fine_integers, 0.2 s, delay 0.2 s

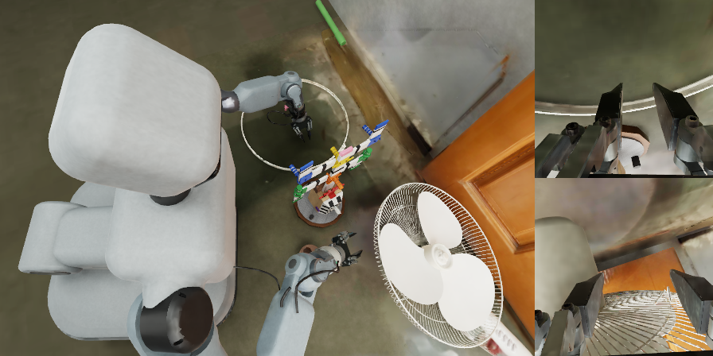R 461 -16 281, 70 36 -62, -26 93 24, 57. L 356 489 79, 30 -30 -90, 92 35 19, 25. Camera 159 -190 1290, 1 38 -93, 100 -3 0
46120,-1576,28071,-1827,22680,4254,5683,35618,48911,7880,15812,21903,-979,2463

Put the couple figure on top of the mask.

46119,-1576,28070,-1833,22679,4251,5808,32062,64946,5513,22316,21668,1450,2430
